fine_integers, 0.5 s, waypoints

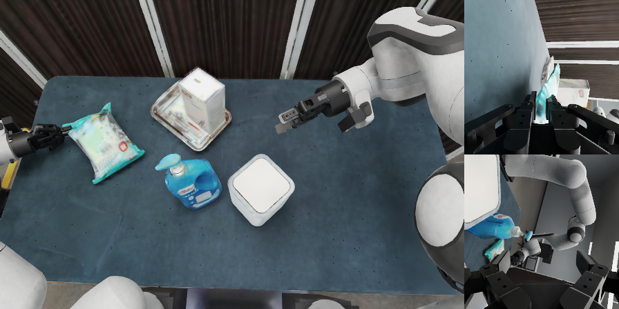R 443 -95 308, -45 88 -15, -25 4 97, 85. L 533 550 61, 49 -84 -23, 11 -21 97, 11. Camera 121 -3 892, 39 2 -92, 4 -100 -1
44298,-9507,30809,7451,-21352,-19230,8497,53339,55029,6070,17614,4693,3787,1089

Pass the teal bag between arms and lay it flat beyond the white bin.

45174,-9948,31108,4734,-20705,-19994,8480,53418,55318,8169,17320,4575,3658,0
